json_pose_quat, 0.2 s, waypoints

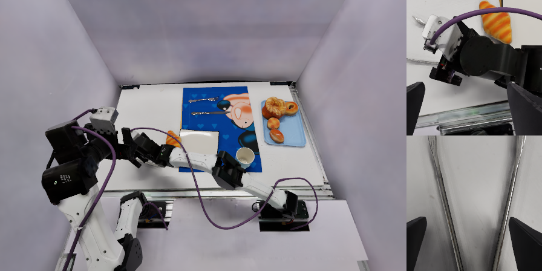R 253 352 70, 41 75 -52, 87 -49 -2, 84. L 166 306 335, 80 -13 -58, -16 -99 1, 81. Camera -122 23 863, 51 2 -86, 0 -100 -2
{"right": {"position": [0.253, 0.352, 0.070], "rotation": [0.253, -0.756, -0.435, -0.418], "gripper": 0.084}, "left": {"position": [0.166, 0.306, 0.335], "rotation": [0.038, 0.886, -0.068, 0.456], "gripper": 0.081}}

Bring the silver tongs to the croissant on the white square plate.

{"right": {"position": [0.257, 0.345, 0.038], "rotation": [0.235, -0.763, -0.449, -0.400], "gripper": 0.085}, "left": {"rotation": [0.039, 0.886, -0.068, 0.456]}}
